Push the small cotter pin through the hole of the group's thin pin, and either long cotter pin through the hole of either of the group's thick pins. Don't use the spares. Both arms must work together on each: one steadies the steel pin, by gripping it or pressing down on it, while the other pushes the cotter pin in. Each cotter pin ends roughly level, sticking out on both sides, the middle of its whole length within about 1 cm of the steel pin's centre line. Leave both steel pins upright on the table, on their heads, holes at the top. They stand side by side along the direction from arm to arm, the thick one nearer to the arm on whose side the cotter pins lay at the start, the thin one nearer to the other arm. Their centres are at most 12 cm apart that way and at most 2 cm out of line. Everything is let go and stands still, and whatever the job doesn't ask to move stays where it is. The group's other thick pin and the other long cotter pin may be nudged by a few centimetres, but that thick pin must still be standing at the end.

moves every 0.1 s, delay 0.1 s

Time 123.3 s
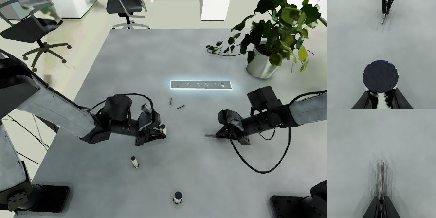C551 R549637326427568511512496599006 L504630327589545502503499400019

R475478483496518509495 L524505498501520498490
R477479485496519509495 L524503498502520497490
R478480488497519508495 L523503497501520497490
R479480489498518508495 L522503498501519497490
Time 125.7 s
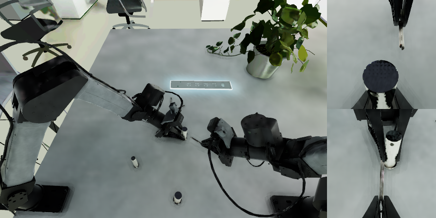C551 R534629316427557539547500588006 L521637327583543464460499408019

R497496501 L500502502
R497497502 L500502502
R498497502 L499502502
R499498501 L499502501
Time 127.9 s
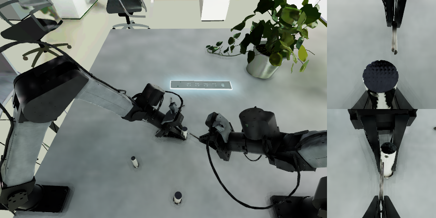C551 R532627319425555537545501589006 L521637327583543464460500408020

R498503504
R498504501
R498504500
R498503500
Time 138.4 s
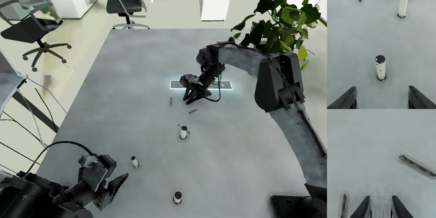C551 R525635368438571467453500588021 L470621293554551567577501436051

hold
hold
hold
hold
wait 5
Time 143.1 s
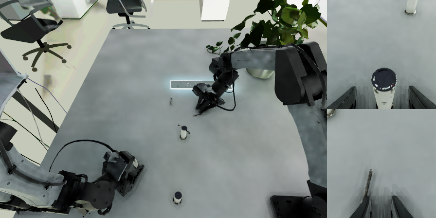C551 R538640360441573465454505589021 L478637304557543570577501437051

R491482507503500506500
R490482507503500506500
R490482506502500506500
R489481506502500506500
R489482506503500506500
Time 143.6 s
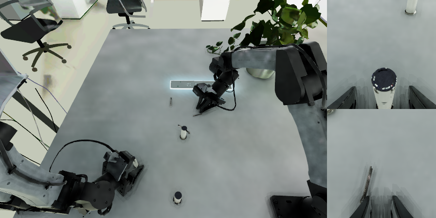C551 R539640360442574466454505589021 L478637304557543570577501437051

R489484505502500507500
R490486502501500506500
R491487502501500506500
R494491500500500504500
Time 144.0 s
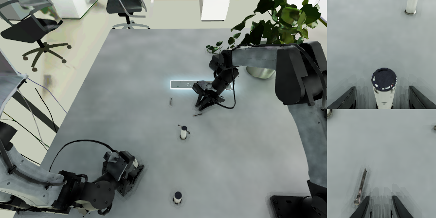C551 R537637362440573467454502589021 L478637304557543570577501437051

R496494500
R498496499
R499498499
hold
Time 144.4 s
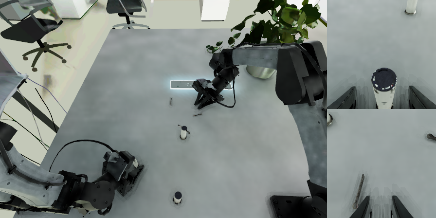C551 R536635362438571467454501589021 L478637304557543570577501437051

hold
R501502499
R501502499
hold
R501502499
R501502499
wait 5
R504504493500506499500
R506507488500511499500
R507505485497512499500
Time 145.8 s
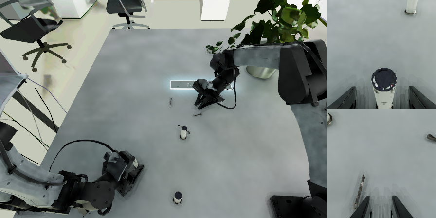C551 R537637360436571472457497590021 L478637304557543570577501437051

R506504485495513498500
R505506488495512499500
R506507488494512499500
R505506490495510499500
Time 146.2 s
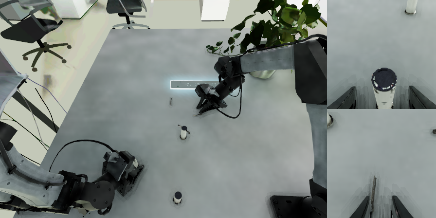C551 R538638357434572478466497594021 L478637304557543570577501437051

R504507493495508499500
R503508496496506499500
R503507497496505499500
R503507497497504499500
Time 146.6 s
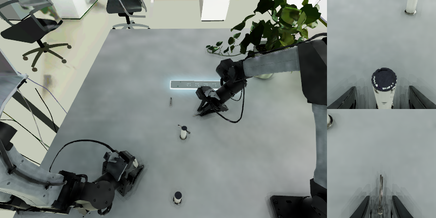C551 R539639355433572480471499596021 L478637304557543570577501437051

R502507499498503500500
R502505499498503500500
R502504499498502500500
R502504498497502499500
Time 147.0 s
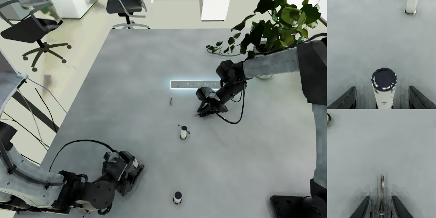C551 R539640355433572480471499596021 L478637304557543570577501437051

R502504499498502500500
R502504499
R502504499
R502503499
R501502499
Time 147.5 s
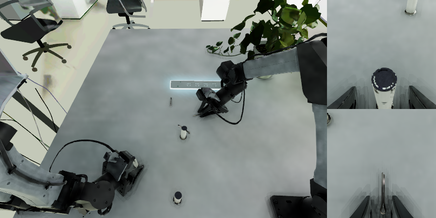C551 R539640355433571481473500596021 L478637304557543570577501437051

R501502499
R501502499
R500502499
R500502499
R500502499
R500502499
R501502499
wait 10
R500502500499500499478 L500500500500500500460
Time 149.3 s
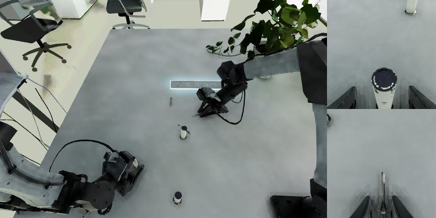C551 R539640355432571481473501596021 L478637304557543570577501437051

R500502500499500499478 L500500500500500500460
R500502501500500499495 L500500500500500500470
R500501502 L500499500500500500487
R500501502 L500500500500500500487
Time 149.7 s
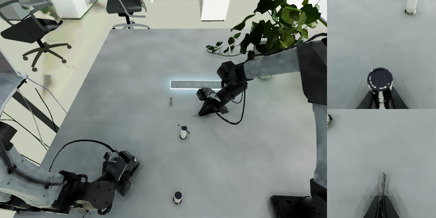C551 R539640354432571480473501596005 L478637304557543570577501437014

R500501502 L500500500500500500487
R500491502501502499496 L501492501500501500490
R500481503501503500496 L502484502500502500490
R500466503500508501496 L507482507500507499490
R498452503501513503496 L514482511500511497490
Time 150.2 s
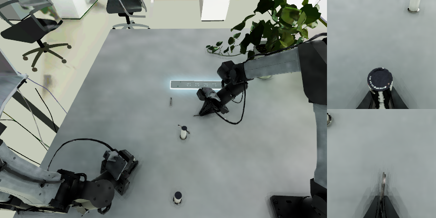C551 R540639354433572482475502597005 L477635306556544570577502437014

R496445504501515505496 L515488511500514499490
R492443501500518507496 L518493510500518501490
R488446497499520508496 L522493511500521500490
R490458494496517507496 L520494507500520500490
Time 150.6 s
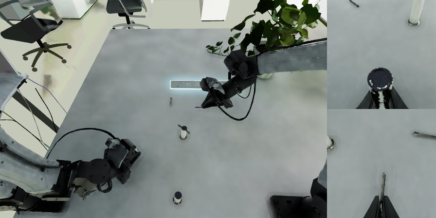C551 R540625355429570497492497600005 L480632313563544565572500431014

R481466484495518507496 L522498506501522501490
R473473477496519507496 L525498508501524500490
R477479476494516505496 L523497505501520499490
R477483476493516505496 L526493504501521498490
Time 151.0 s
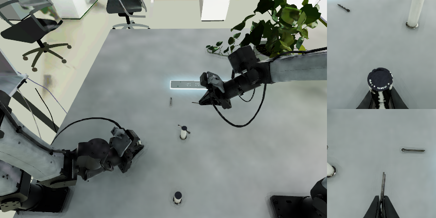C551 R533617349426567509508496600005 L482634319569546556562501422014

R475489476495518505496 L528491505501521497490
R473492472495518505496 L527491508501520497490
R472491471495519505496 L527493508501521497490
R473491474496521505496 L526494508501521497490
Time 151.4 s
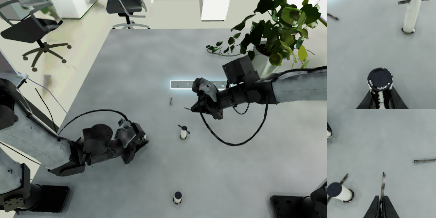C551 R525616341425563520523497597005 L487634324576547545551500414014

R475492476497520505496 L525493508501521497490
R475494476498522505496 L525493507501521497490
R475495478499523505496 L525493508502522496490
R478494482499521505496 L523492507502520495490
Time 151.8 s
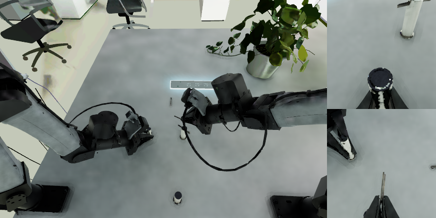C551 R515617329428561532538498592005 L491635329581548534539499408014

R486502490500522505496 L519496502502518496490
R491508497501522506496 L516499498502515496490
R494516497500520504496 L513500497502513496490
R498519499498516502496 L511498498502510496490
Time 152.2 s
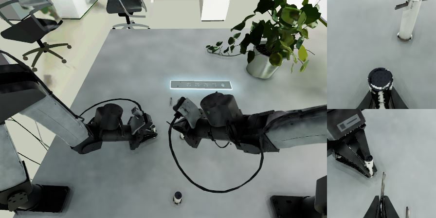C551 R510618325430557544552498585005 L494637331584547525529499404013

R500516501499513501496 L510497498502508496490
R499511502500510502496 L508498498502506497490
R497511501500508502496 L507499498501505498490
R497511500499506502496 L506500498501505498490
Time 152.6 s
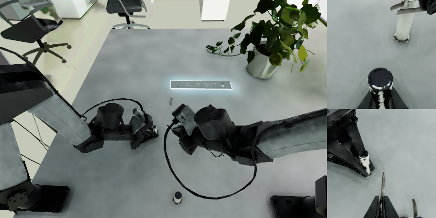C551 R510623325436556553563498578005 L495637331586546522525499403013

R497510499499505502496 L506501498501504498490
R497507498499503501496 L505502498501504498490
R494505496 L505501498500504499490
R492502495 L504501498500504499490
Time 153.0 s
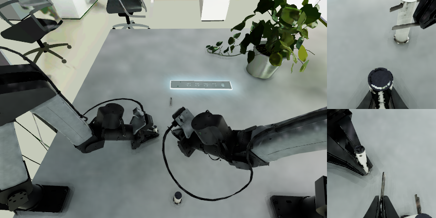C551 R510626325439556556566498575005 L495637331587544522524500403013

R492501495 L504501498500503499490
R492499497 L504501497500503499490
R493498499 L503501497
R493497499 L503501498
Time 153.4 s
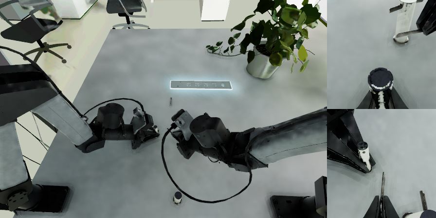C551 R510627324440557556567498574005 L496637331587544521524499403013

R493497499 L502501498
R492497499 L501501498
R493496499 L500501498
R494495500 L500501498
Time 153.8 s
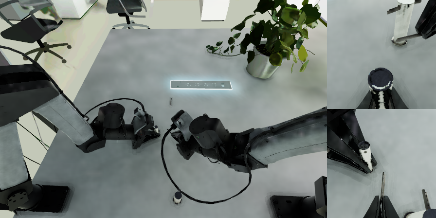C551 R509628324440557555567498575005 L496637331588543520522500403013

R494494501 L500501498
R494494502
R495495501
R498497501
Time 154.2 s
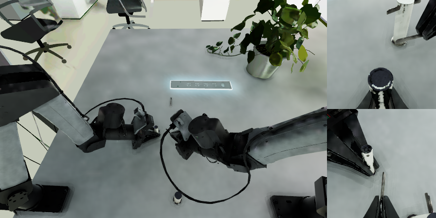C551 R508627324439556556567499574005 L496637331588543520522500403014

hold
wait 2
R495500501501498500496
R492501502501496500496
R491502503501494499496
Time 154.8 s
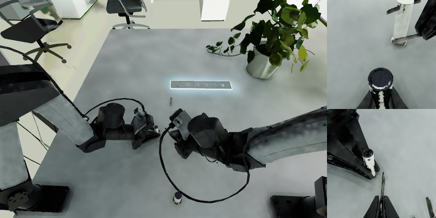C551 R507626325438555556567500575005 L496637331588543520522500402014

R492503502501493498496
R492502501501493498496
R493502500501495498496
R494503499501496498496
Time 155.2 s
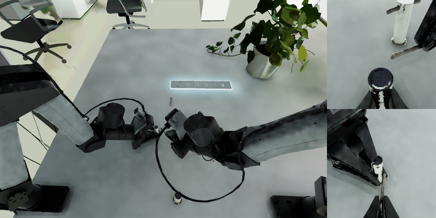C551 R503626324435555553563499578005 L496637331588543520522500402014

R497503498501497498496
R499504498501497498496
R500503500
R500503500
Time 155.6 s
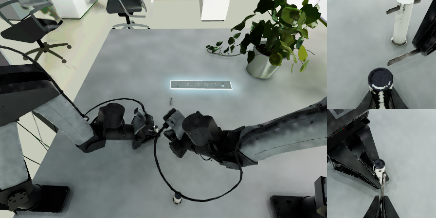C551 R503627325435555553562498578005 L496637331588543520522500402014

R500502500
hold
hold
hold
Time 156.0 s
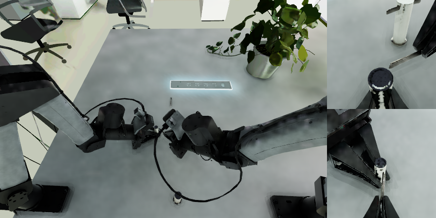C551 R503627324435555552561497579005 L496637331588543520522500402014

hold
hold
hold
R500499499
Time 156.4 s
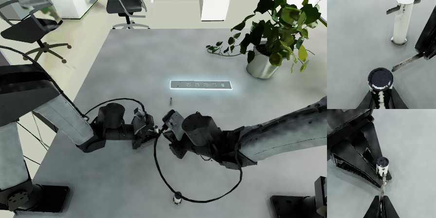C551 R502627324434555551560497580005 L496637331588543520522500402014

R499498498
R499498498
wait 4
R503498501
R506498502499501501496
R508497504
R505498501
R502498498
R502498498
R503498499
R503498500
R503498500
R503498500
R503498500
R503498500
R503498499
R502498499
R503499499
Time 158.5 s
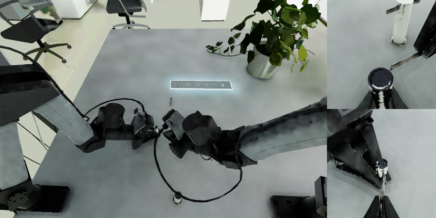C551 R502626324434555551560498580005 L496637331588543520522500402014

R503502499
R503503499
R503504499
R502503499
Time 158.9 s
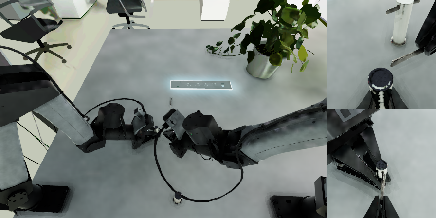C551 R503626324434555551561498580005 L496637331588543520522500402014

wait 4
R498500501
R497500502
R495500502
R494500502
R493500502
R491499502
R490499501
R489499500
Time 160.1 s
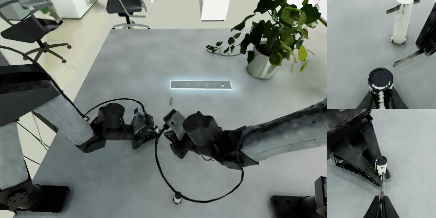C551 R503627324435556551561498579005 L496637331588543520522500402014

R487498499
R487498499
R488498503500499499496
R491498506499498498496
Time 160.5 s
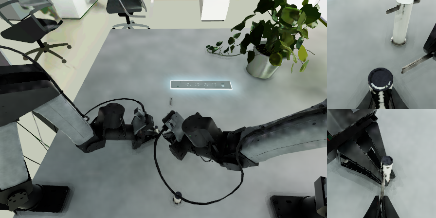C551 R502627322435557550560498580005 L496637331588543520522500402014

R492497508498494496496
R491495509497490496496
R490491509498491498496
R488487508499488499496
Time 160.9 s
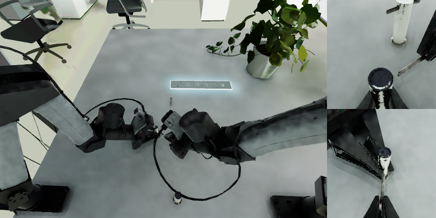C551 R503629324437564544557499582005 L496637331588543520522500402014

R488487507498486497496
R488486509499487498496
R486483510499485499496
R486485509499483498496
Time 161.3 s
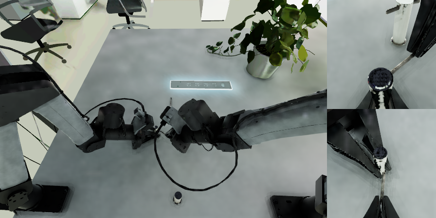C551 R504629325438571534549500587005 L496637331588543520522500402014

R487486508500485499496
R483488506502490502496
R482494503502494502496
R484497503501496501496
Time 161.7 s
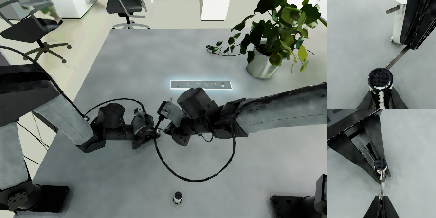C551 R503626327437572528541501591005 L496637331588543520522500402014

R483497506501497501496
R481497508502497502496
R479496509502497502496
R477495509502496503496
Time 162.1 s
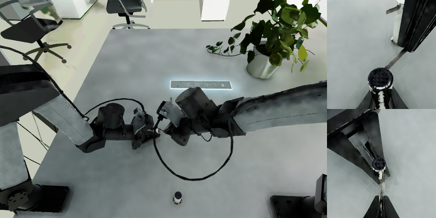C551 R503627328438574528542501591005 L496637331588543520522500402014

R478493506502496503496
R483496502501496502496
R486499501501496502496
R487501500501496501496
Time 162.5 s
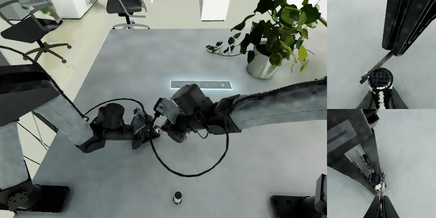C551 R500625330437572529542500591005 L496637331588543520522499402014

R487501500501496501496
R487501500501496501496
R490500499500496501496
R492499497500497501496
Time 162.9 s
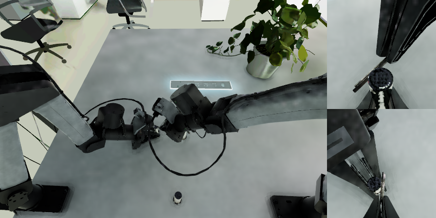C551 R499626330437572529541500591005 L496637331588543520522499402014

R494498496500497501496
R495498496
R496498496
R496498496
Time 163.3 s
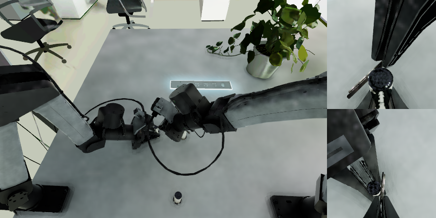C551 R498626331437572529540499591005 L496637331588543520522499402014

R497499496
R497499496
R497499496
R497499496
R498499496
R498499496
R498500496
R498500496
R498500496 L500500502
R498500497 L500500502
